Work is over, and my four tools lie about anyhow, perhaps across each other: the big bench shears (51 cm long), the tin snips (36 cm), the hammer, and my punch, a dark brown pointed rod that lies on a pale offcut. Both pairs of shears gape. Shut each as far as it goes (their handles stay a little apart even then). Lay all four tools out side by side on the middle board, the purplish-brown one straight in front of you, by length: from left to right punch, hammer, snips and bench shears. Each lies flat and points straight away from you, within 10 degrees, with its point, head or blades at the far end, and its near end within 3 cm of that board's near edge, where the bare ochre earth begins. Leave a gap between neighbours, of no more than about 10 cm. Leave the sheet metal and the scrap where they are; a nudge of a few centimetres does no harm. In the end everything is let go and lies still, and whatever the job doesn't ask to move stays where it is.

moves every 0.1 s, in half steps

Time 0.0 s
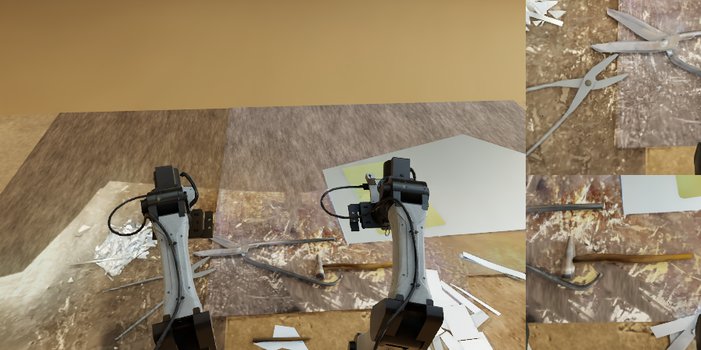C542 R574684399496589545600501506098 L453684393500589545600499504098

R496512502498490498500
R494522506498480498500
R487536509496464494493
R483540513498454494493
R481546513498446494492
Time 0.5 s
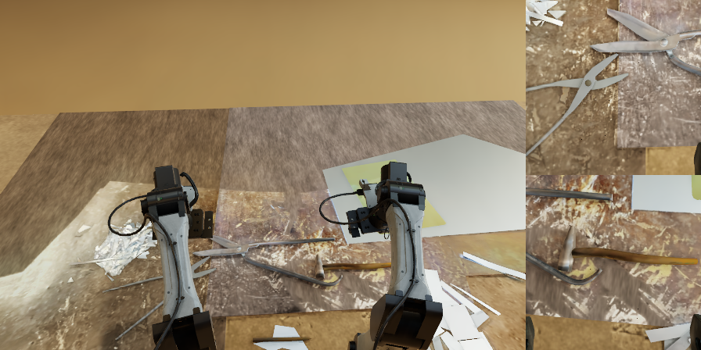C542 R573691399492591541598499520091 L453684393500589545600499504098

R479548513498444494495
R479548513498442494493
R479546513498440494495
R477546514498440494493
R477548514498440494495
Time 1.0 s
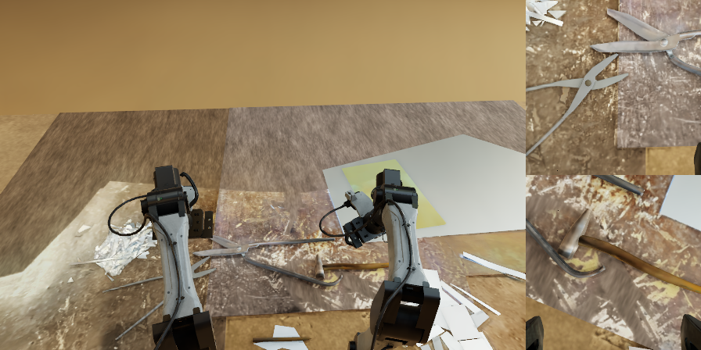C542 R570701401484593533587497550080 L453684393500589545600499504098

R477548514498440494493
R475548512498440494495
R473548512500438496493
R471548512500438496495
R471548512498438496493
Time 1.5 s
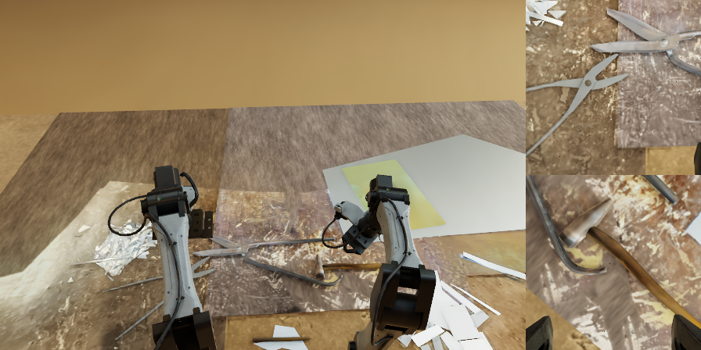C542 R568712403479595522566497575069 L453684393500589545600499504098

R471548512498438496495
R473548514498438496493
R473550512498438496500
R473550512500438496494
R473550510498440496500
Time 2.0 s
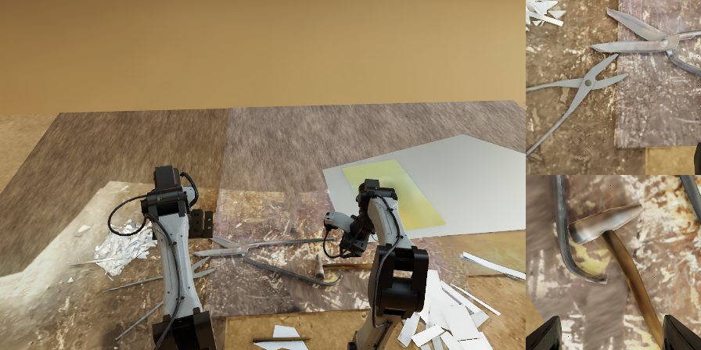C542 R564722406476597511536499593059 L453684393500589545600499504098

R475550510498440496493
R477550510498442496495
R485536507500456496500
R488532505500460496495
R490528505500464496495
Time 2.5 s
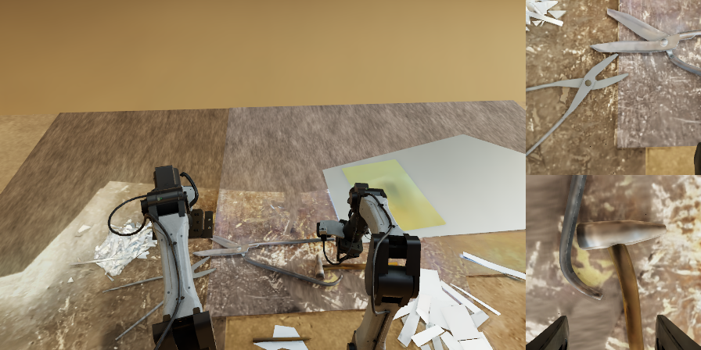C542 R561730407476597502509500600050 L453684393500589545600499504098

R489530507498466496500
R491526507500470496500
R493516508502476496500
R493514508502478496500
R494516506500478496500
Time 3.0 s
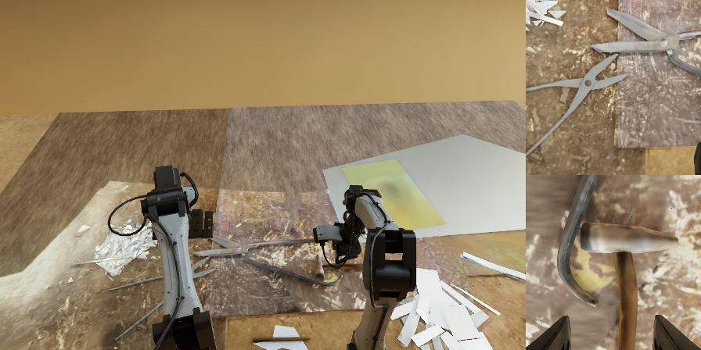C542 R560733407477597498497501600049 L453684393500589545600499504098

R493520508500478496500
R493518510500478496500
R493512510502482496500
R495506508502486498500
R497502508504490498500
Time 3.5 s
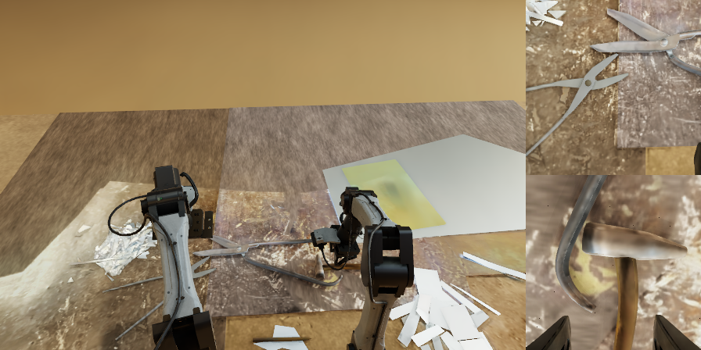C542 R559736407479598494488503599049 L453684393500589545600498504098

R497500508504492498500
R497500508502494498500
R498500506502494500500
R497500508
R497500508
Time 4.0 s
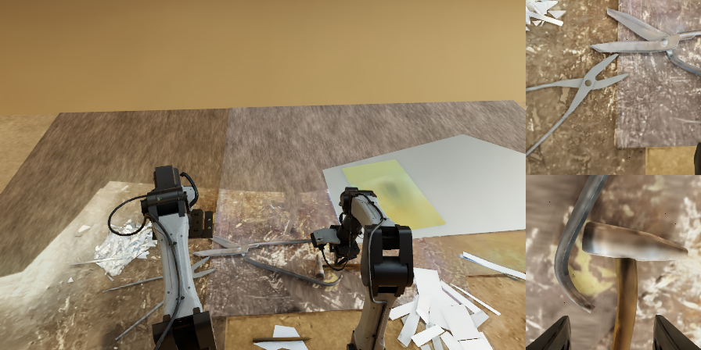C542 R559737408479598494485503599049 L453684393500589545600498504098

R498498506
R498496506
R500496506
R500496504
hold
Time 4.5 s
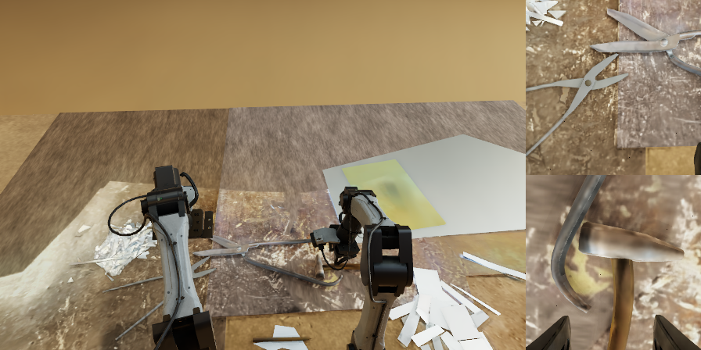C542 R559737408479598495484502599049 L453684393500589545600498504098

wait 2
R499528510500502500500
R499552516500504500500
R499560508496506500500
R499564486490506499500
R497560480490506499500
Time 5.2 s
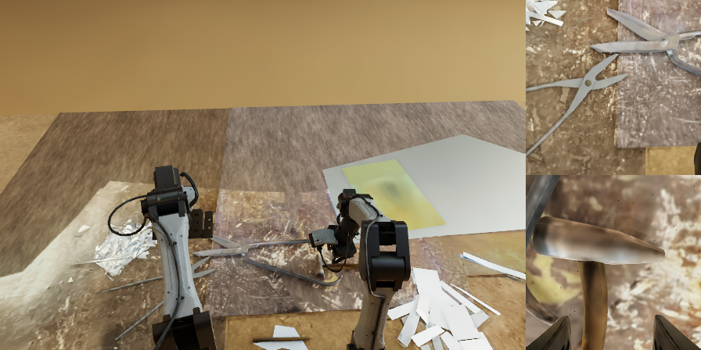C542 R559743414480598500485497599049 L453684393500589545600498504098

R498556478488506499500
R500550476488506499500
R500544476490504499500
R502534476490504499500
R502532476490504499500
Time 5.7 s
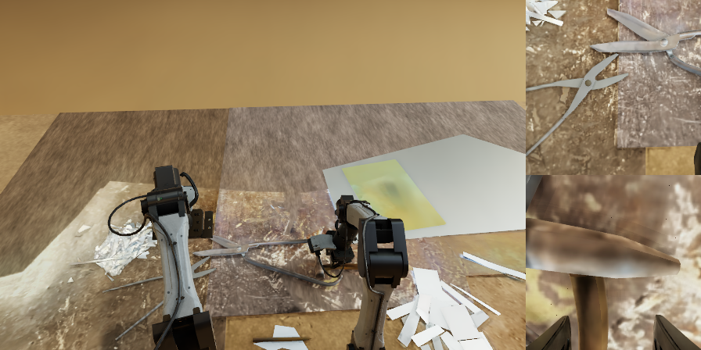C542 R558750414480598499485498599049 L453684393500589545600498504098

R502532478490504499500
R502534476490504499500
R500534476490504499500
R500530474492504499500
R502524476492504499500
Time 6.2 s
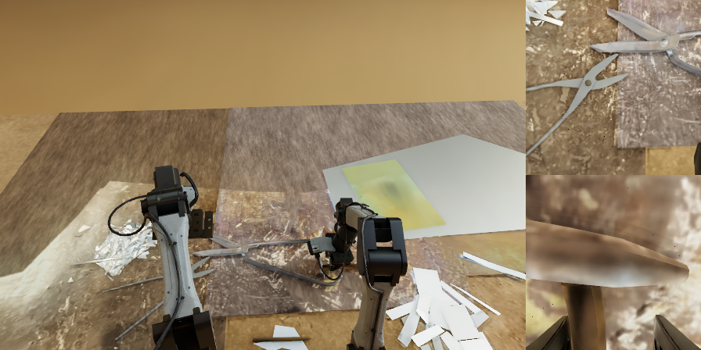C542 R558754414480598499485498599049 L453684393500589545600498504098

R502520474490504499500
R502516476490504499500
R502516478490504499500
R502516478492504499500
R502514478492504499500
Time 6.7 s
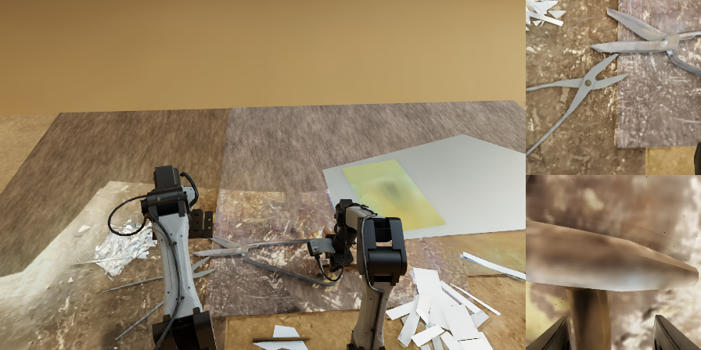C542 R558755413480598498485499599049 L453684393500589545600498504098

R501512480492504499500
R501506490
R500504494
R500502496
hold
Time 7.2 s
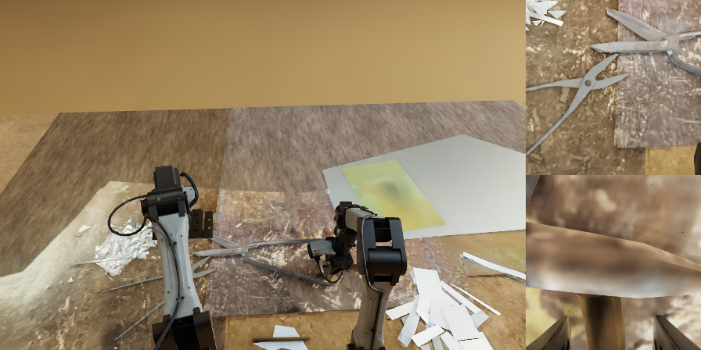C542 R558756411480598496487501599049 L453684393500589545600498504098

hold
hold
R500500500500500500460
R500500500500500500460
R500500500500500500472
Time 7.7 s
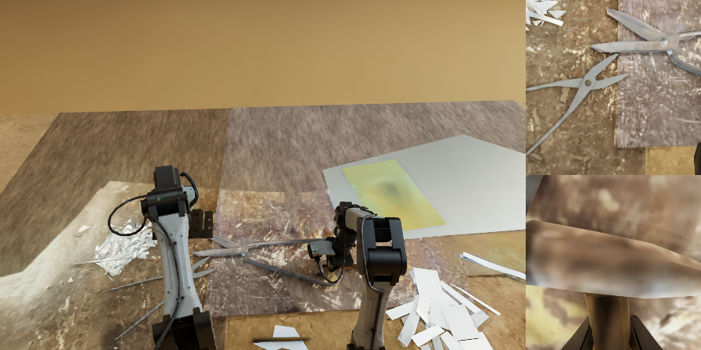C542 R558756411480598495487502599021 L453684393500589545600498504098

R500500500502500500480
R500500500502500500480
R500500498500500500480
R500486498
R500472500
R500448504
R500424506
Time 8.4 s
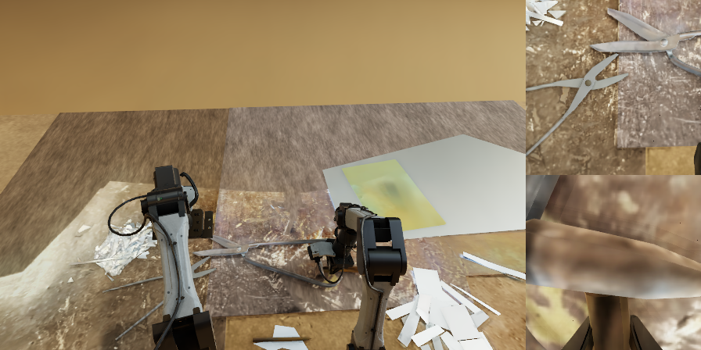C542 R559755408480597490487508599020 L453684393500589545600498504098

R500406524512500501490
R500394534518500501490
R499410538522500502490
R499430538522500502490
R500448530520500501490
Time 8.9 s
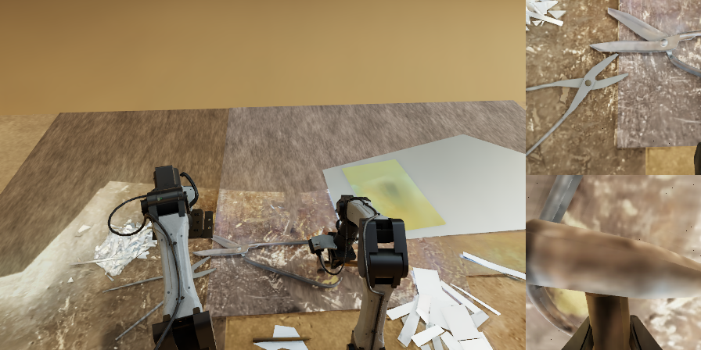C542 R559747408480597489487509599020 L453684393500589545600498504098

R498452526518500501490
R498452526518500501490
R498452526518500501490
R498458524516500501490
R499472516510500501490
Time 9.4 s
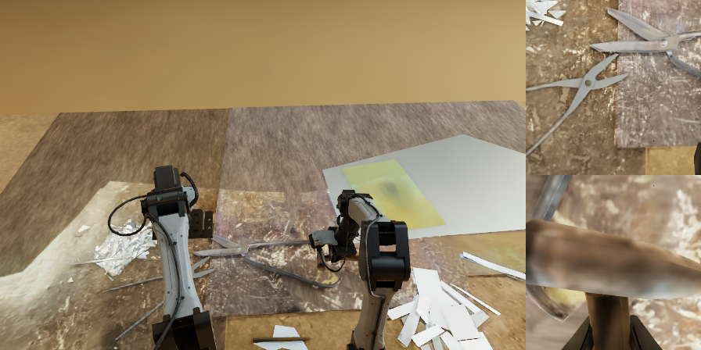C542 R559742411480598496487502599020 L453684393500589545600498504098

R500490506
hold
hold
hold
R506500506500510502490 L509514509500490500500
R513500511500520502490 L521528517498478498500
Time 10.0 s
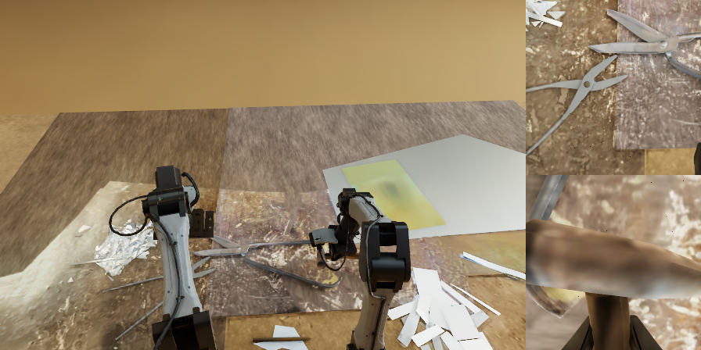C542 R559741411480598497488501599020 L453685394500589545600498504098

R523502518500532502490 L532544524496464498500
R530502524500544502490 L534550526496450498500
R536504527498550500490 L532556530496440498500
R538506529498554500490 L528558532496434500500
R538510529498554502490 L526562534496432500500
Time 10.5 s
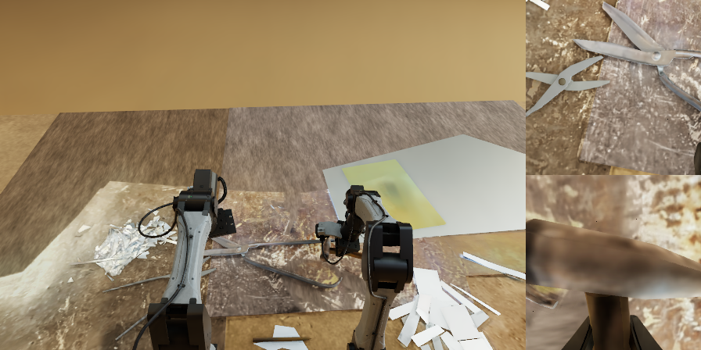C542 R563739415480598502511500599020 L464695400493591541597496525098

R540514527496556502490 L526562534496432500500
R538516527496556502490 L524560534498432500500
R538518527494556502490 L526560536500432500500
R540520525494556502490 L528560536500434502500
R542522527494556502490 L529558538500434502500
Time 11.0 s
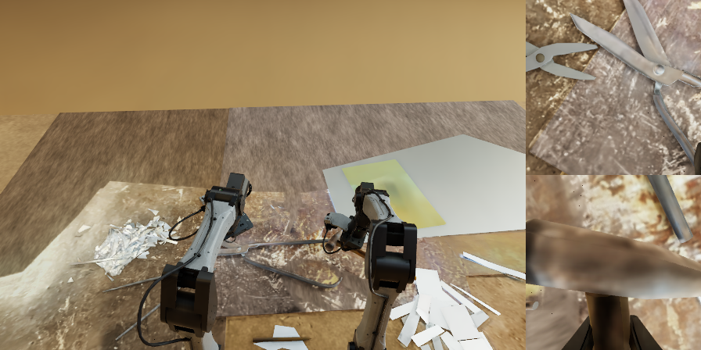C542 R570739420481598509542500591020 L472709407480593530581498558098

R544522527494556500490 L531554540504434502500
R544522527494556500490 L535542547508436501500
R546522525494556500490 L537536549510436501500
R546522525494558498490 L537536549510438501500
R548522525494558498490 L539542547508438501500
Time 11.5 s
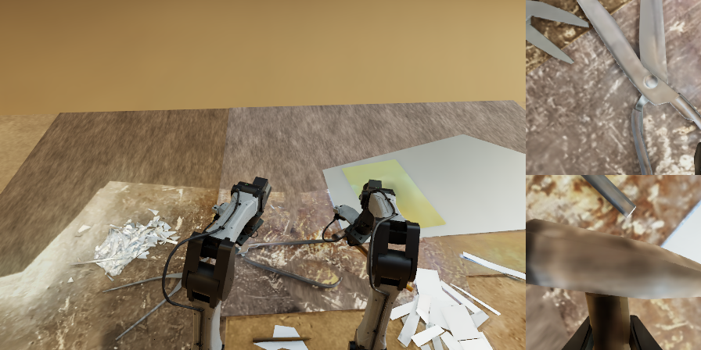C542 R577739425484598515572501570020 L481725415471594515551502586098

R548522525494558498490 L541542547508438501500
R539522519494542498490 L528524536510456501500
R537522517494540498490 L526520532510460501500
R535522516494536498490 L526516532508462501500
R537522519496536498490 L530522534506464500500
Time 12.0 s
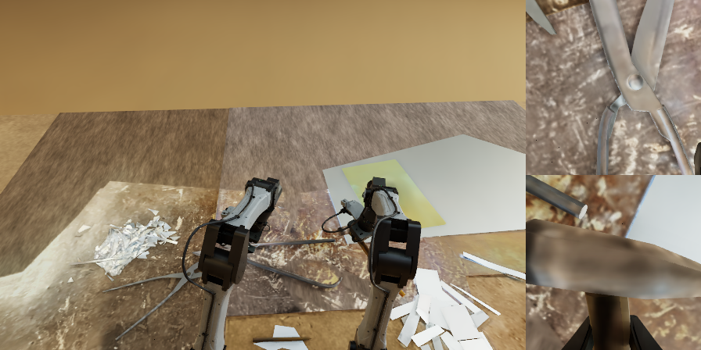C542 R581739428488598518587502550020 L487732420467594507525502597098

R533522514496528498490 L522520524504474500500
R531522512496528498490 L521516519506478500500
R531522512496528498490 L521508519506480498500
R531522514496528498490 L523510520504482498500
R531522514496526498490 L521512515502484498500
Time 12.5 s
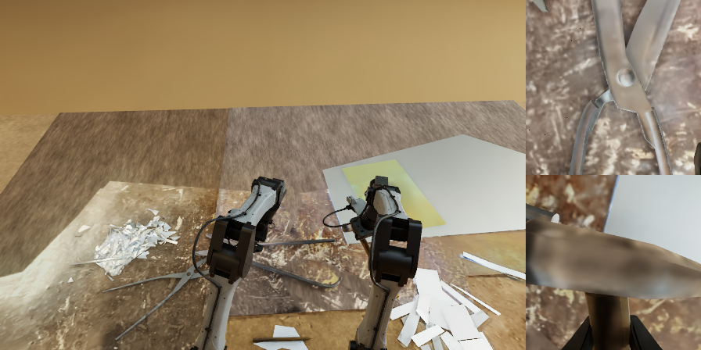C542 R584739430491598519593502536020 L490737423466594502512502599098

R529522512496522496490 L519512513502486498500
R529522512496524496490 L515506511502492500500
R533522514496526496490 L511500509
R535522514496526498490 L510498507
R529522510496520498490 L510496507
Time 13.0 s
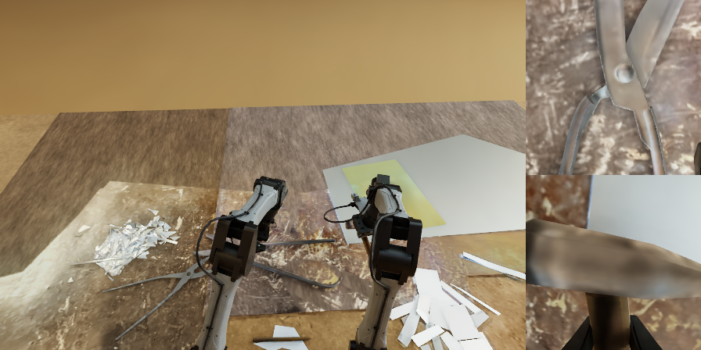C542 R587739432493598520597502525020 L491738424466594501507502600098

R524522506496514498490 L510498507
R518522503496510496490 L510498507
R518522505496506496490 L506500504
R518522503496506496490
R516522505496504498490
